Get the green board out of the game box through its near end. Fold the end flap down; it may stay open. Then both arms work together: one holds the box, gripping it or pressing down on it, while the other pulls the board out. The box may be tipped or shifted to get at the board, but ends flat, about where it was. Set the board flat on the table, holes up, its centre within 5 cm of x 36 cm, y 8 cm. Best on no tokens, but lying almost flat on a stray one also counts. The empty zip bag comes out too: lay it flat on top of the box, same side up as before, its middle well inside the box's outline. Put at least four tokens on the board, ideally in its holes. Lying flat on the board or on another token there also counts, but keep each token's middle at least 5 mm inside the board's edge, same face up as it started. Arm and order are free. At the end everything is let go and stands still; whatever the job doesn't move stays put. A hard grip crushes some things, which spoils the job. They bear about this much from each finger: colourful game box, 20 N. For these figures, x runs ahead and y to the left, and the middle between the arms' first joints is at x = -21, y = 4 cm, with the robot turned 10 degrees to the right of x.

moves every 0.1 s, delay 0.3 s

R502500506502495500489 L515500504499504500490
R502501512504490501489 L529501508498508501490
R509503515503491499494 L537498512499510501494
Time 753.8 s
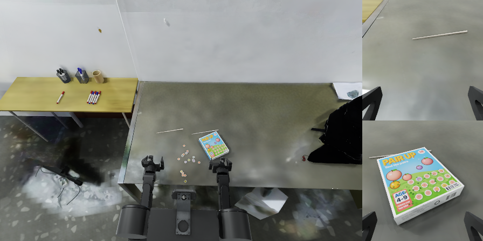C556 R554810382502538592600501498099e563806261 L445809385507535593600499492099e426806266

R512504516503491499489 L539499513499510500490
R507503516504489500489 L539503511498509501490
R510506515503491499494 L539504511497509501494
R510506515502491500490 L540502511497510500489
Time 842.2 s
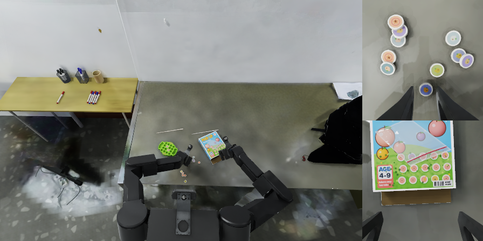C556 R565806391483590539592501540085e619752309 L498828385514596524585500447026e424757352

L499509496
L499508496
L499506497
L498504498
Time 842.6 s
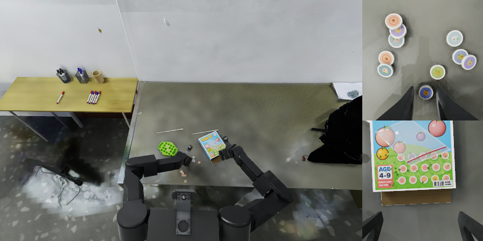C556 R565806391483590539592501540085e619752309 L498830385515596524585500447026e424758352

L499504498499500501482
L498504498499500501482
L498504498499500501492
L498504498500500501494
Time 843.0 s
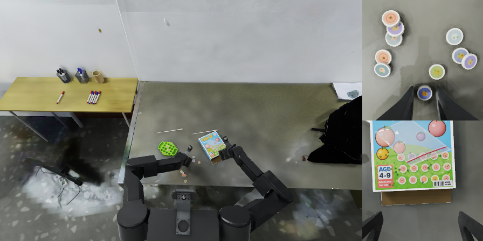C556 R565806391483590539592501540085e619752309 L498831384515596524585500447021e424759352

L498503499500500501494
L499503498499500501493
L499482498
L499462499
L497448504
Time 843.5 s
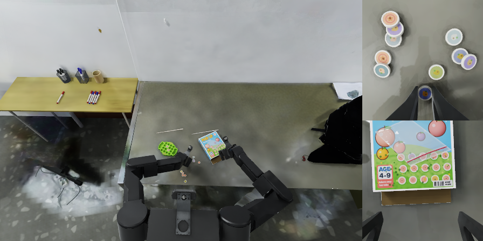C556 R565806391483590539592501540085e619752309 L498831384515596524585500447015e424759352

L490442511501502499490
L475463514498501501490
L470479518498501501490e475485496
L468490517497499501490e477492494
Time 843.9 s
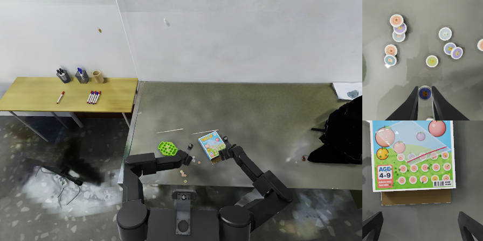C556 R565806391483590539592501540085e619752309 L497821383512597521584501446015e422753354

L465494521497497501490
L463496519495497503490
L464493522497497503490
L464489525498497502490
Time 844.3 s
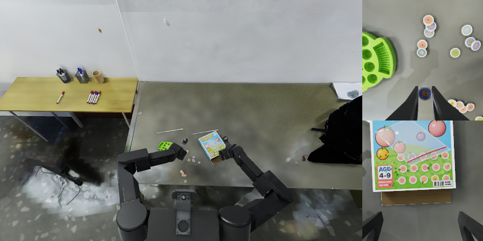C556 R565806391483590539592501540085e619752309 L488814388511598518583501444015e414747354

L463491523497498502490
L464491523498497503490
L464493523498497503490
L468494521497498502490
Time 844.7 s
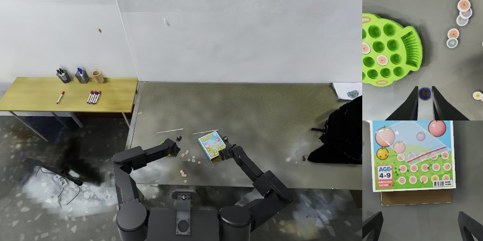C556 R565806391483590539592501540085e619752309 L475815394506599508583500444015e409743353

L469496519497497502490
L477495515499497502490
L486500510
L494505506e502494503
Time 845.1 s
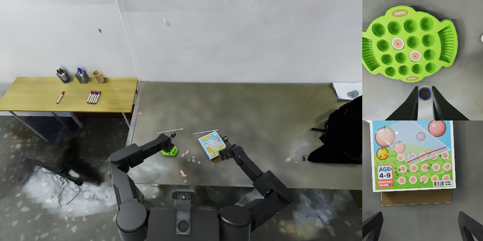C556 R565806391483590539592501540085e619752309 L464816400502600503583500444015e406740353

L495509504e503496503
L494507503
L499502505
L502503502
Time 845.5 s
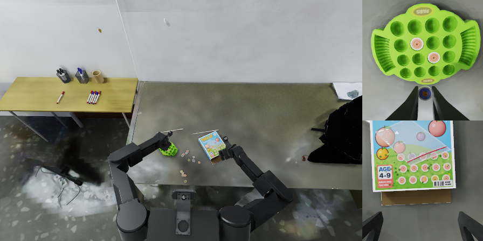C556 R565806391483590539592501540085e619752309 L459819402501600502584500446015e406739353

L503503501
L503506499
L502507499
L501506499
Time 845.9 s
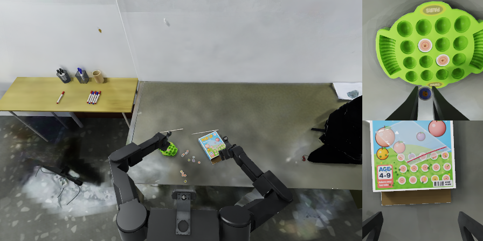C556 R565806391483590539592501540085e619752309 L458820404501600503585501447015e406739353

L501503500
hold
L502500500
L502499500
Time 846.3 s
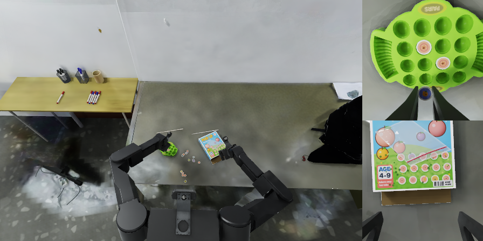C556 R565806391483590539592501540085e619752309 L458823404501600502585500447015e407741353

L503499500
L503499500
L502499500
hold
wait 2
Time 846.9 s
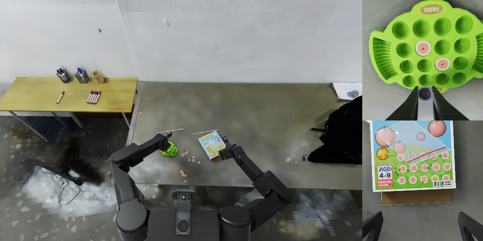C556 R565806391483590539592501540085e619752309 L458823404501600502585501447015e408741353

L500501501
L500503501
L500505501
L500507500
L499509499
L499510499
L499507500
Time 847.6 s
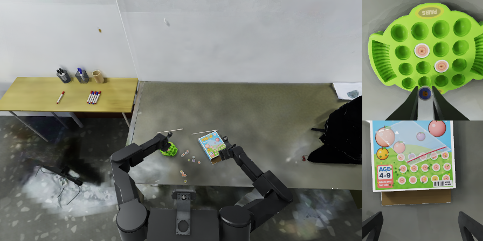C556 R565806391483590539592501540085e619752309 L459823404501600503584501446015e408741353

L499504500
L498502500
L498502500
L498502500
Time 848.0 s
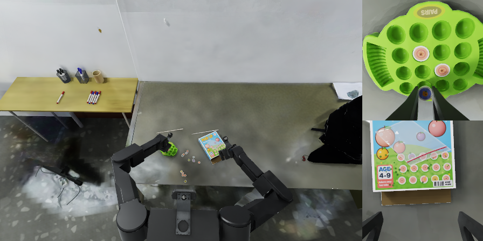C556 R565806391483590539592501540085e619752309 L459825404501600503584501446015e409742353

L498502500
L499502499
hold
hold
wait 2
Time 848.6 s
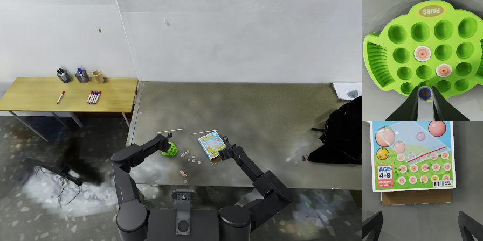C556 R565806391483590539592501540085e619752309 L458826404501600502584501446015e409742353

L501502501
L501504501
L501504501
L501503502
L501501502
hold
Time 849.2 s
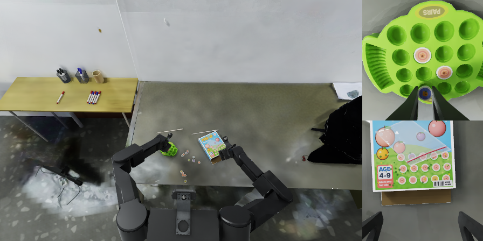C556 R565806391483590539592501540085e619752309 L459827404501600503585501447015e409743353

L501500500500500500514
L501500500500500500512
L501500500500500500510
hold
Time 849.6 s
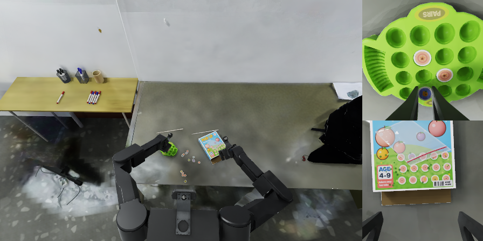C556 R565806391483590539592501540085e619752309 L459827404501600502584501447016e410743354

hold
hold
L502480499
L504461499
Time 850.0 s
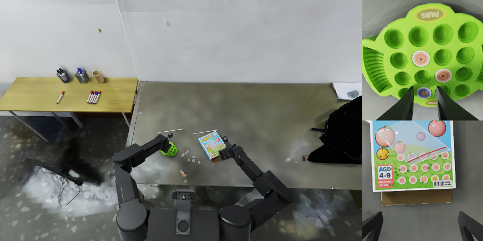C556 R565806391483590539592501540085e619752309 L459827404501600502584501446025e410742354

L522460497504503496500
L532470496507503495500
L535485489505503495500
L537493486504504495500
L542495485504504495500
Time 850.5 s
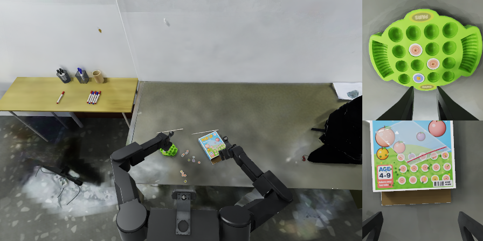C556 R565806391483590539592501540085e619752309 L462818403500600504585502447025e409739354

L542496485504505495500
L543495485504505495500
L541495486504504495500
L540495486504504495500
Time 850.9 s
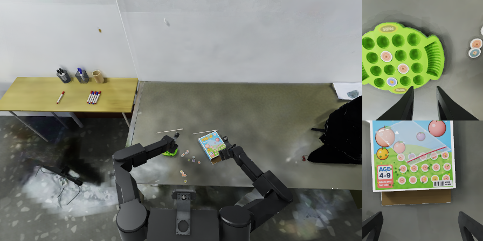C556 R565806391483590539592501540085e619752309 L474817399504599510584502445025e412741355

L540496485504504495500
L540496485504504495500e516516500
L538496485504503495500e516516500
L538502484502503494500
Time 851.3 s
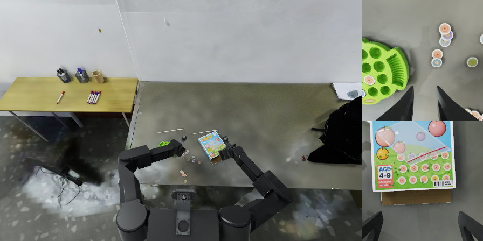C556 R565806391483590539592501540085e619752309 L487817395509598516582502443025e418744356

L532506488503503496500
L523507491502502497500
L512511494
L501514499
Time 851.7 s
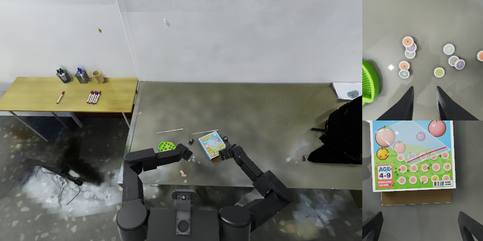C556 R565806391483590539592501540085e619752309 L499818390514597520580501440025e423749356

L497515501
L498513500
L501507500
L500505500
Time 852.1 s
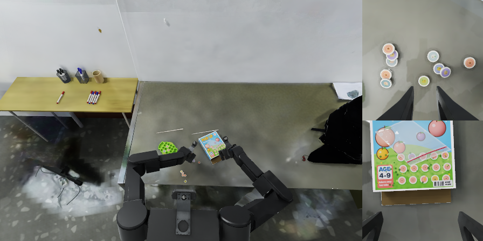C556 R565806391483590539592501540085e619752309 L505821388517596522579500439025e427753355

L500506500
L499507499
L500508499
L500507500
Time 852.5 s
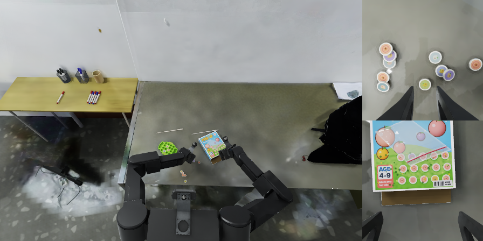C556 R565806391483590539592501540085e619752309 L504824388517596522580500440025e428754355

L500506500
L499504500
hold
hold
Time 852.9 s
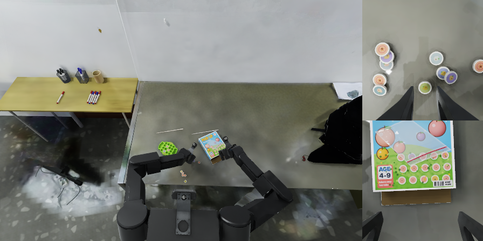C556 R565806391483590539592501540085e619752309 L504827388517596522580500440025e428756354

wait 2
L501503500
L502507500
L501509499
L499509498
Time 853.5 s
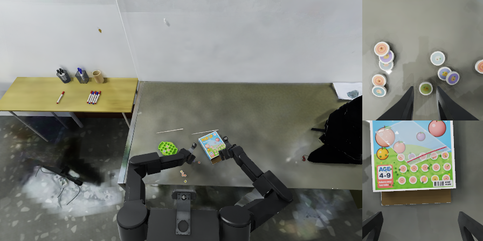C556 R565806391483590539592501540085e619752309 L504828388517596522580500440025e428756354

L498507498
L497506497
L498504497
L498504497
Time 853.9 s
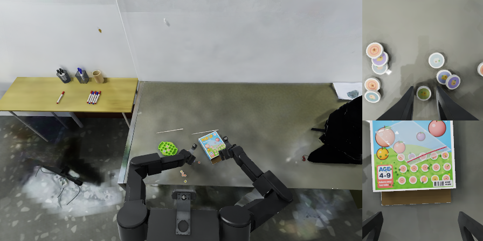C556 R565806391483590539592501540085e619752309 L505831388517596522580500439025e430758353

L498504497500500501482
L498504497500500501482
L498504496499500500491
L497504497499500500494
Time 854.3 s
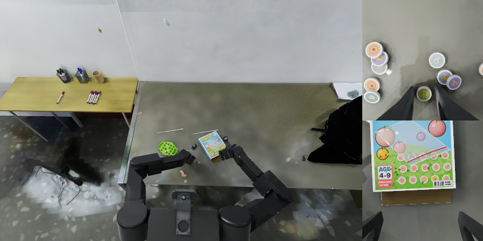C556 R565806391483590539592501540085e619752309 L505831388517596522579500439021e430758353

L498503497499500500494
L498503497500499500494
L499483497
L499463497
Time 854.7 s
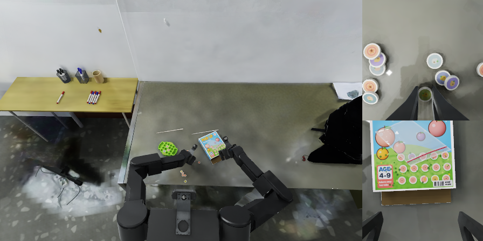C556 R565806391483590539592501540085e619752309 L505831388517596523579500439015e430758353

L496447505500502500490
L492438518501502499490
L482457527500500500490e482475506
L474476530498499501490e483484501
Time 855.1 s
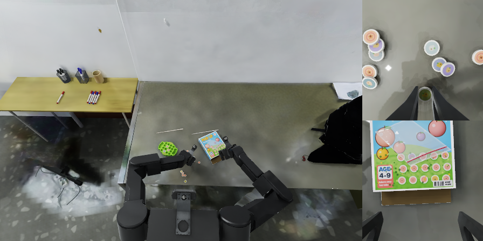C556 R565806391483590539592501540085e619752309 L504827385514597519580500440015e428756354

L473489528498498502490
L468491532497496503490
L467486536497497503490
L468485537499496502490
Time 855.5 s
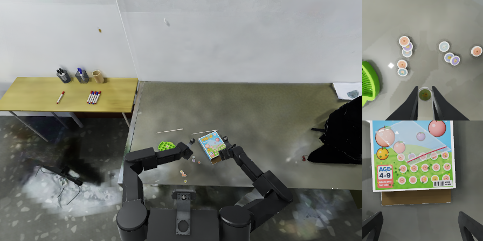C556 R565806391483590539592501540085e619752309 L498816390512598515577500437015e423748356

L467487536499495502490
L467489534497496503490
L469488534498496503490
L469488535499496503490
